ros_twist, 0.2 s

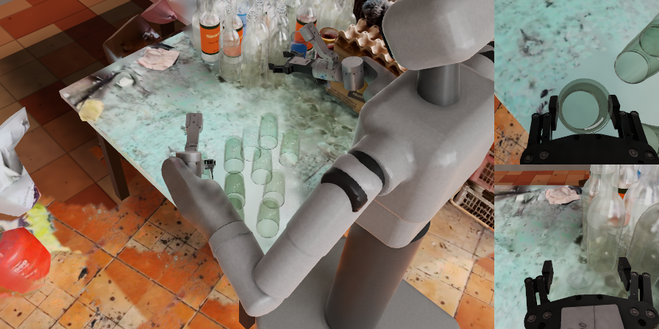R 569 -222 195, 95 14 -28, 14 -99 -2, 70. L 482 186 112, 51 -49 -71, -69 -73 1, 54. Camera -251 725 1176, 46 -45 -76, -69 -72 2

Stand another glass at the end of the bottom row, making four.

right_twist: {linear: {x: 0.000, y: 0.000, z: 0.000}, angular: {x: 0.00, y: 0.00, z: 0.00}}
right_gripper: {position: 0.070}
left_twist: {linear: {x: -0.022, y: -0.078, z: -0.007}, angular: {x: 0.00, y: 0.02, z: -0.32}}
left_gripper: {position: 0.043}
